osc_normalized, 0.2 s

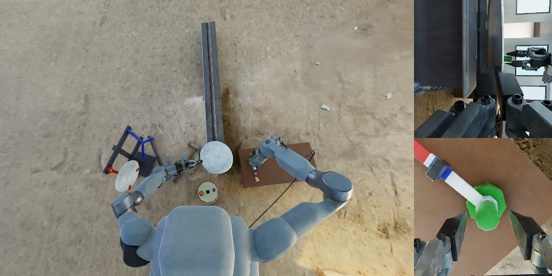R 431 -317 206, 6 6 -100, 64 76 8, 47. L 436 9 165, 29 -95 -9, 0 -10 100, 3. Camera 79 -26 1516, 36 1 -93, 0 -100 -1

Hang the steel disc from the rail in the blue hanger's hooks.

[0.002, -0.004, 0.067, 0.000, 0.000, 0.000, 0.05, -0.050, 0.137, 0.224, 0.145, -0.061, -0.056, 1.00]
